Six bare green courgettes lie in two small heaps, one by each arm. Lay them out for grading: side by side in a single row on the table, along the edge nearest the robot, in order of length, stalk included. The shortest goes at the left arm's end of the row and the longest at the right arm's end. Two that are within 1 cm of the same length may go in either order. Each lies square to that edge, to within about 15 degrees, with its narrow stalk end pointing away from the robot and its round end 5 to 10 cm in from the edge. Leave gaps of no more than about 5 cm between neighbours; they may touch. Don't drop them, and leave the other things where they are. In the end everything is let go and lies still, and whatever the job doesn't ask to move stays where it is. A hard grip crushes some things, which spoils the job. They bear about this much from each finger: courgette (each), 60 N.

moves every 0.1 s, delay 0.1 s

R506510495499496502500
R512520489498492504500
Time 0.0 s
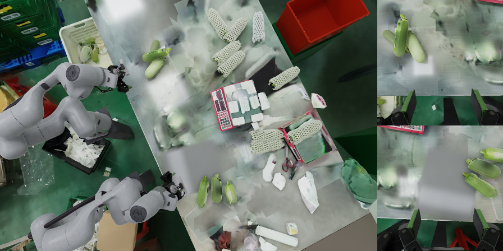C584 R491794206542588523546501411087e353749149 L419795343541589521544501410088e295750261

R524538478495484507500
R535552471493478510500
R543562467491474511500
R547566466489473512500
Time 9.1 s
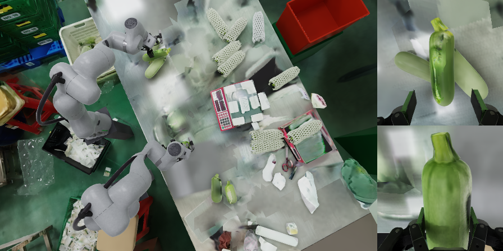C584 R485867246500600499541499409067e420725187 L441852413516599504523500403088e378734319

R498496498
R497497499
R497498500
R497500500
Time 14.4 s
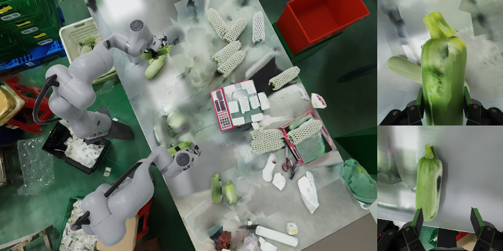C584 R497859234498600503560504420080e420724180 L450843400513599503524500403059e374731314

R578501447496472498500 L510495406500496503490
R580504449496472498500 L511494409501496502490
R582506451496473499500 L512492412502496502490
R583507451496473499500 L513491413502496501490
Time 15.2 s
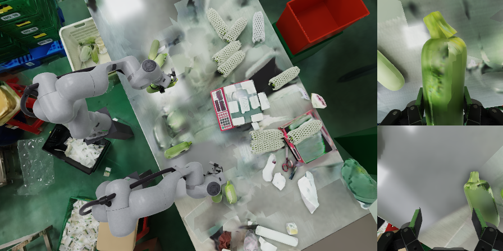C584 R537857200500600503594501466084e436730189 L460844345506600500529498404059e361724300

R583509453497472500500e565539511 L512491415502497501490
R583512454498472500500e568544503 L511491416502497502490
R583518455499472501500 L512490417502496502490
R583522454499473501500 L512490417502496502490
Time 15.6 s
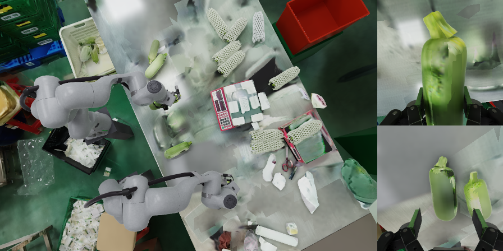C584 R558856183501600500600499495085e450738191 L465844318504600499531498405059e359724296

R571532465499478501500 L514492418502496502490
R559541476499482501500 L516493418502496502490
R540537492500489501500 L519504420501496502490
R527528503501494501500 L522515421501495503490
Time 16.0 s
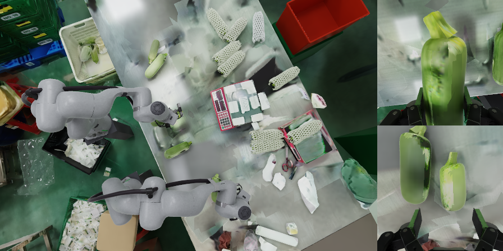C584 R574862169500600499598500517085e465749189 L468843292502600500533499406059e361724292

R517516508501497501500 L522537431501495503490
R512507510 L522555440500496503490
R510504509 L520562460501497501490
R509505507 L517562477501497501490
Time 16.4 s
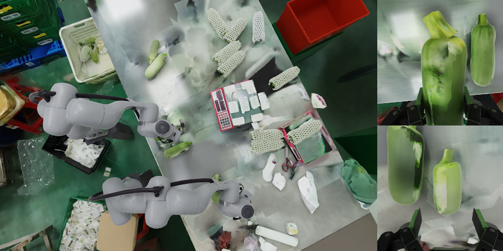C584 R578866169500600498598501521085e469754189 L471853271499600499535499406059e370727289

R507507505 L514541490502497500490
R506508502 L512519497502498499490
R504507500 L511501499502498498490
R502504499 L509491499503498497490
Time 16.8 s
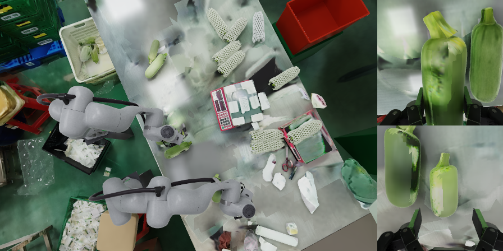C584 R580867170499600500598501521085e470755189 L473868267497600498536499407059e383731287

L508490500503498497490
R499498501 L506491500503499498490
R499497501 L503493500
R498497501 L501495499
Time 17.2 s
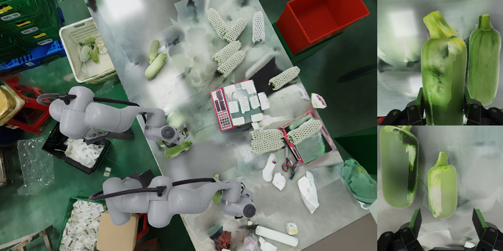C584 R580868170499600500598501521085e471757189 L475867267499600499537500407059e383731287

R498498501 L498497500
R497498501 L498498501
R497498501 L497499502
R497498501 L497500503
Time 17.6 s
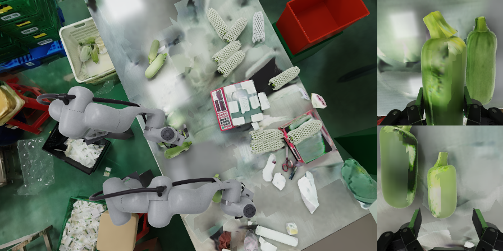C584 R581868170499600500598501522085e471757189 L476866266500600500537500407059e382731287

R497498501 L497501502
R497498501 L498501501
R497499500
R497499500
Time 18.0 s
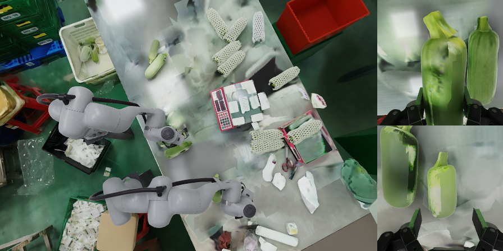C584 R581867170499600500598501522085e471756189 L475866267499600500537501407059e382731287

R497500500
R497501500
R498501500
hold
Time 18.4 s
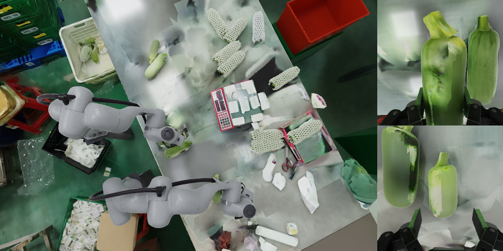C584 R580867170499600500598501521085e471756188 L475866267499600500537501407059e382731287

hold
hold
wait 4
R500515499500501499500 L503515499
R498530499500502499500 L505529498
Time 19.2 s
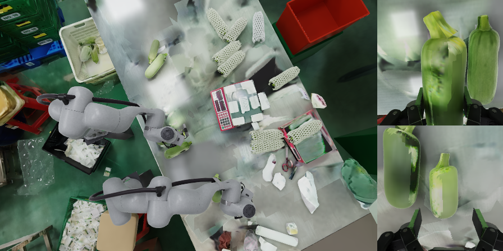C584 R580867170499600500598501521085e471756189 L475866267499600500537501407059e383731287

R499542500 L507544498
R502550500 L508555497
R505547499 L508556497
R506541498 L508551497
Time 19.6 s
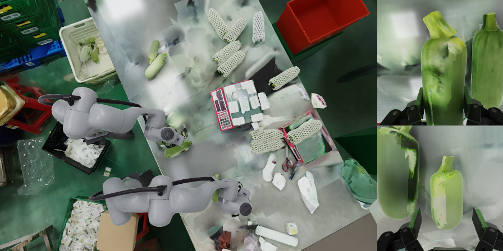C584 R578877171500600500598500520085e472758189 L474874267499600501536501407059e387734287

R506533497 L507541497
R506526497 L508531497
R506521498 L507522497
R505519498 L506517497
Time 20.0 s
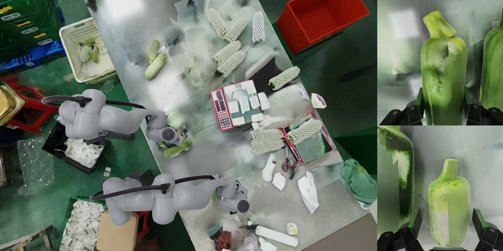C584 R577886171499600499598501520085e475762190 L474885267499600500536501407059e394738286

R505514499 L506512497
R505511498 L506510497
R506509498 L506509497
R506507498 L506509498
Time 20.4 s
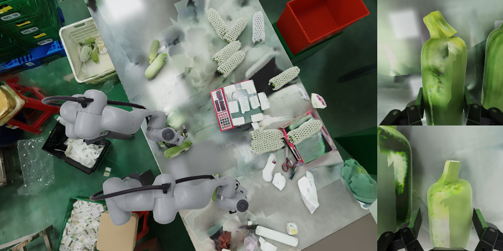C584 R577888171499600499598501520085e475763190 L474887267499600500536501407059e395739286

R506507498 L506509498
R506507499 L506509498
R506507498 L505507498
R506505499 L504505498
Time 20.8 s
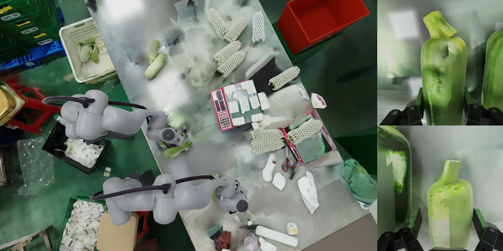C584 R577889170500600500598500520085e476764190 L474888267499600500537501407059e396740286

R505503499500500500460 L503501499500499500517
R505501501500500500460 L501500500500500500517
R503500501500500500460 L499500500500500500517
R500499501500500501460 L498500500500500500512
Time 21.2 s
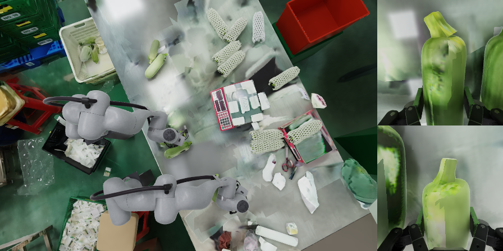C584 R578890170500600500598500520069e477765189 L476889266500600500537500407070e397741285

R500499501500500501460 L495501501
R500499501500500501460 L495502501
L495502501
L495502501
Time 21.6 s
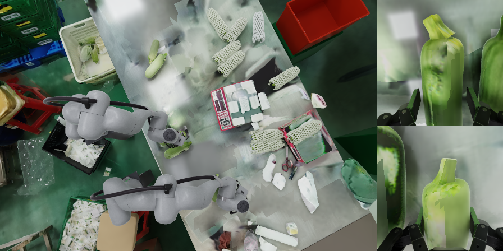C584 R578890170500600500598500520069e477765189 L476888266500600500537500407076e397741285

L495502501
L496501501
L498500501
R499485500 L500485501
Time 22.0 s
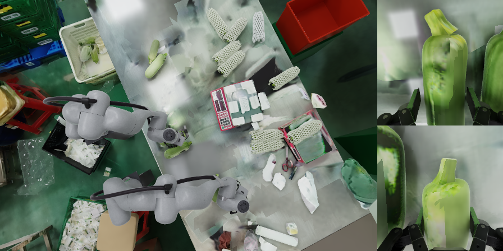C584 R578890170499600500598501520069e477766189 L475889266499600500537501407076e397741285

R499471500 L501471500
R498443501 L500444502
R497417500 L498421504500501501500
R482405511499504500490 L491415522499509501500
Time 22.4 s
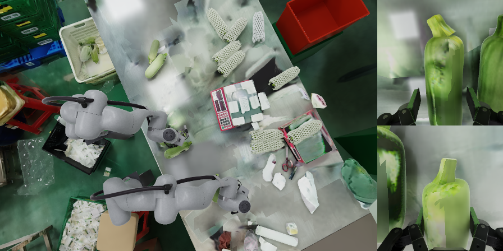C584 R580885171499600501598501520069e476764189 L476883267500600501537501407076e393738286

R468403523498508500490e447434501 L486418540498516501500
R447427541498512500490e439433506 L479442562497525501500
R430452555498515501490 L473466577497530501500
R419476563499516501490 L470486583497533502500
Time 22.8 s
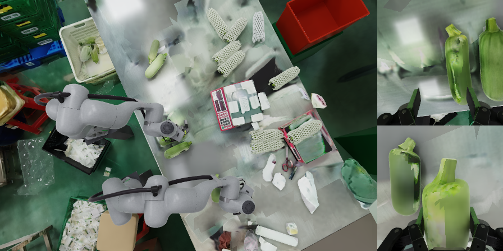C584 R577861180500600501599500514069e466751191 L475861279500600503521503402076e378729290

R416489563498517500490 L470496583497535502500
R418494560498518499490 L473499581497535502500
R419494558498518499490 L476498579496536501500
R421491556499518498490 L478496578496536500500
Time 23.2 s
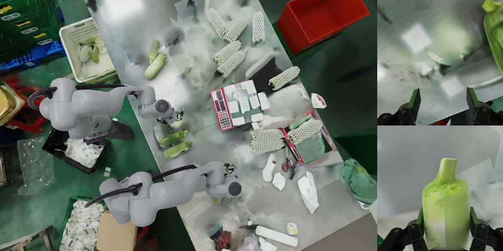C584 R557859202498600501600502497069e452740195 L466860308498600503486503401076e371727295

R423489556499517498490 L479495579496536499500
R425488556500517498490 L480495579497535499500
R426488557500517498490 L480495579497535498500
R427489557500517497490 L482495579497536498500
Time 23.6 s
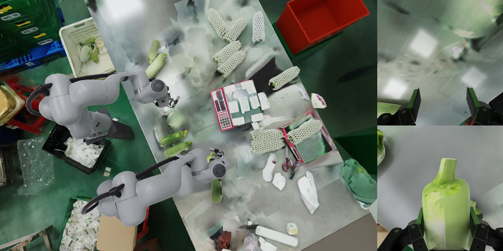C584 R537859223497600499598503479069e440733197 L459860334498600503452501412076e370727300

R428490558500517497490 L484496580497536498500
R428490559501517497490 L487496582497536499500
R429491559501517497490 L489499584497536499500
R430490558501517497490 L491502585497536500500
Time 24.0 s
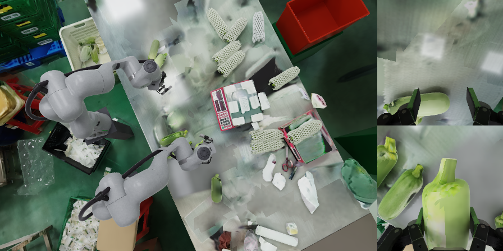C584 R518859244497600499593502462069e431730197 L451858360500600503424502435076e369727305

R432491558501517497490 L491504586497536501500
R433491558501517497490 L491505587496536501500
R434491557501517497490 L492505587496536501500
R436491557500517497490 L492506588496536500505
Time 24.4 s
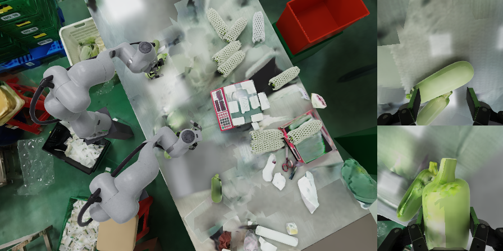C584 R498859265497600499585502447069e426729199 L445857386500600504406501467076e373730313

R437491557500516497490 L492507589496536500505
R439491558500516497490 L492512588496536500505
R442491560500517497490 L493516588496536500500
R444493562500517497490 L499526571496530499500
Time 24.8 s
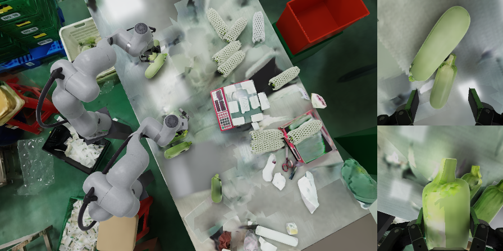C584 R477858285497600500575502433069e422729203 L438858413498600504400498502081e378736324

R446496564499517497490 L504534556495523498500
R446498565499517498490 L510529532495515497500e502530542
R446500566498517498490 L513520515495509497500e495521532
R447506566499517498490 L512508507496505497500
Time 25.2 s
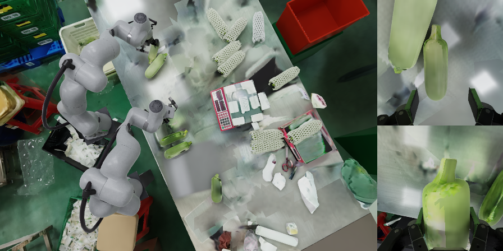C584 R458857305498600501562502422069e418731210 L435866428498600503403497523081e381745336

R447511566499517498490 L509499505497504498500
R459521554499514498490e499525540 L506496504498503498500
R470529541499512498490e502526537 L505497502498503499500e487503512
R488522523499507498490 L503500502498502499500e488503512
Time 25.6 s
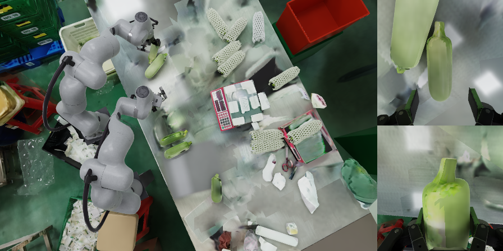C584 R440862323498600501550502413069e416737222 L437867429499600502403499526081e379747339

R502511511499505497490 L501501502
R509499505500503497490 L499503503
R509491502501502497490 L501504501
R507489500501501497490 L503503498
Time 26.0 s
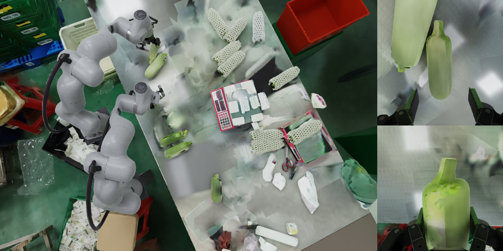C584 R438869328497600499546500411069e417743229 L437867430501600500404501527081e376747342

R504490498501501497490 L503501498
R502491497 L502499499
R500493496
R499495495
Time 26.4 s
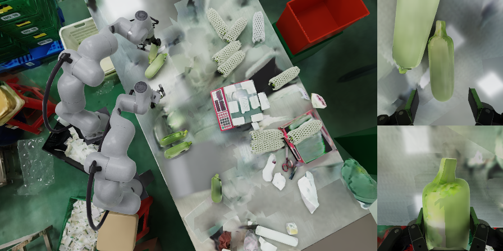C584 R439867329500600500545500411069e417742228 L438867430501600500404501527081e377748342

R499497494
R499500494
R499501495
R500501497
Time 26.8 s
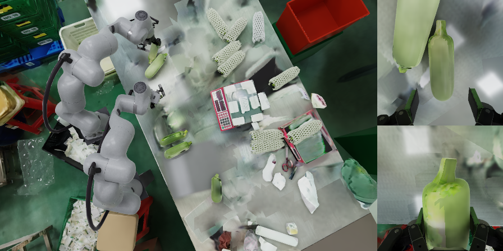C584 R439866328500600500545500411069e417741227 L438867430501600500404501527081e377748342

hold
hold
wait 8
R501515503 L498514499
R502530505500501500490 L498530499
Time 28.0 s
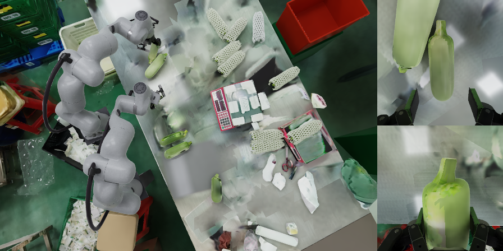C584 R439866327500600500545500411069e417741227 L438867430501600500404500527081e377748343

R502545506 L499543500
R502555506 L501552503e501524524
R501555506 L503550504e498525526
R501549506 L505543504
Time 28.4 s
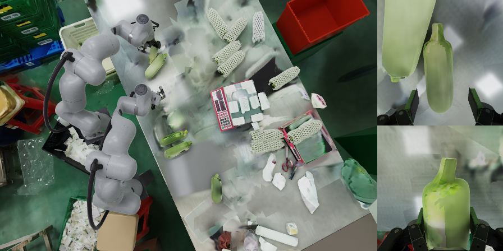C584 R439876328500600501545500411069e418745231 L437876429498600500404498527081e378751345

R501537505 L505533504500500497500
R501527505 L505526505500500497500
R501518504 L505520504501499497500e490514517
R500514502 L505518503501499497500e487513517
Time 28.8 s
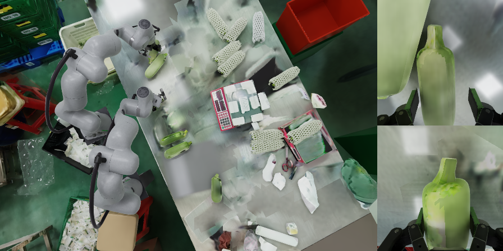C584 R439886327500600500545500411069e419749235 L436886428497600500404497528081e378755349

R500510503 L506513503500499496500
R500508503 L506510504499499496500
R500508502 L506507504500500496500
R500507502 L507506504500500496500
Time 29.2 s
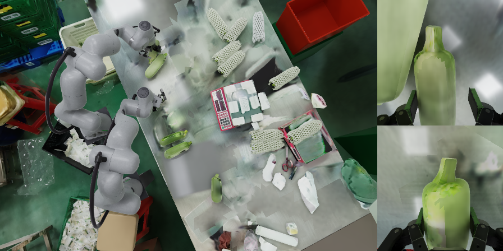C584 R439887327500600500545500411069e419750236 L435889428497600500404497527081e376757352

R500507502 L508505503500500496500
R500507502 L507505503500500496500
R500505503 L505505503
R500503503 L503505503
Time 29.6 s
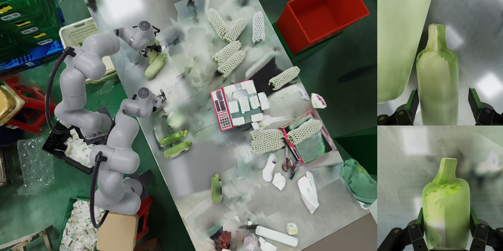C584 R439889327500600500544500410069e419751236 L437889428499600500404499527081e375757352

R500501504500500500518 L502503502500500499460
R500499503500500500518 L502501501500500500460
R500499502500500500518 L501499501500500500460
R500499500500500501514 L500499500500500501460
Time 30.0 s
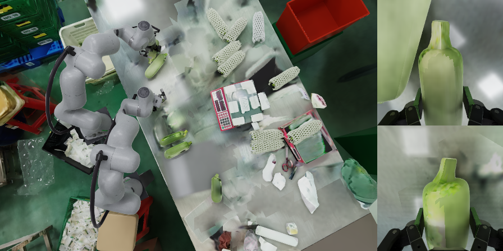C584 R439889328500600501544500410080e419751237 L437890429501600500404501527061e374758354

R499502495 L499499500500500501460
R498504493 L499499500500500501460
R498504493 L499499500500500501460
R498504494
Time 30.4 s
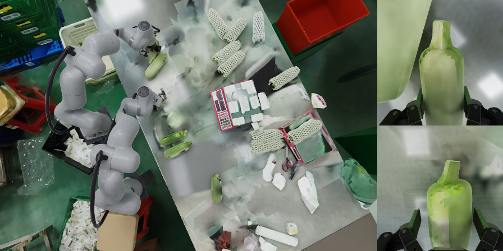C584 R440888329500600501544501410087e419751237 L438890429501600500404501527059e374758354

R499503495
R499502496
R499501498
R499487500 L499485500
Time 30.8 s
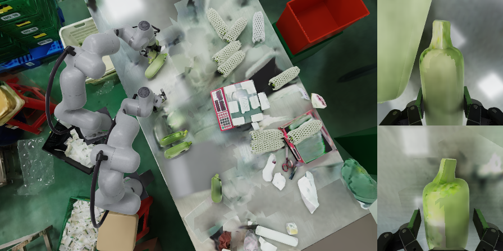C584 R439889327500600500544500410087e419751237 L438890429501600500404501527059e374758354

R499473501 L499471500
R500446499 L499444499
R501423498 L500418498
R512415482500496500500 L503406478501490499490e479448459
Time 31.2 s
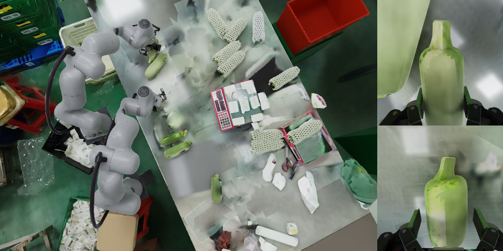C584 R439884328500600500544500410087e419748234 L437885430499600500404499527059e374756352

R523418467500493500500 L505404458500481498490e478441447
R537442446500489500500 L506428431499468497490
R546465431500486500500 L504453411499460497490
R551484423500485500500 L502476399499455498490
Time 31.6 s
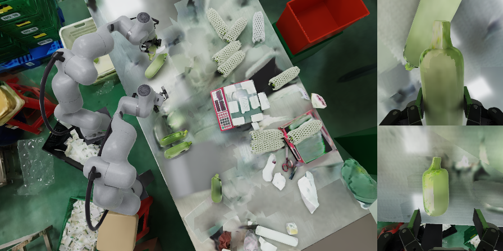C584 R446862321499600500550500413087e419738222 L441861423499600501400499506059e371744341

R551494420500484499500 L502488395500453498490
R551496423502484499500 L503492397501452498490
R549496426502484499500 L502491400502451497490
R549494427502484499500 L502490403502451497490
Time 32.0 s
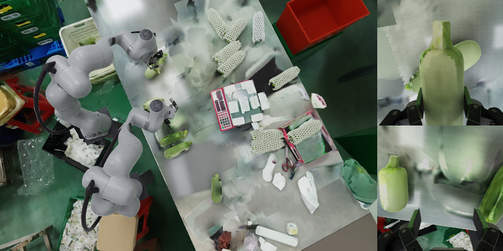C584 R463860298499600498562499422087e421731209 L444860394497600499409497460059e370734326

R549493429503484499500 L501488405502451497490
R550492429503484499500 L501488407502451497490
R550492430503484499500 L501488408503451497490
R550493430503484499500 L501489409503450497490
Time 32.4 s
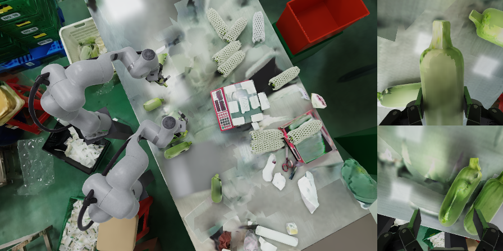C584 R479861276498600498574500432087e422728200 L447859365496600498439497421059e368728312

R550493431502484498500 L501490410503450497490
R550493432502483498500 L501491412503450497490
R551493432502483498500 L501492414503451497490
R552493432502483498500 L501498416503451497490
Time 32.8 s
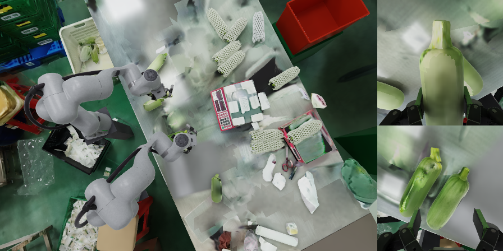C584 R495860255497600499583501445087e423726192 L450859337496600498486498401059e365725299

R553494431501483498500 L502504417503451497490
R553494432501483497500 L500516435503459497490
R554494433501483497500 L499525452503468496490
R556495434501483497500 L497520477501480496490
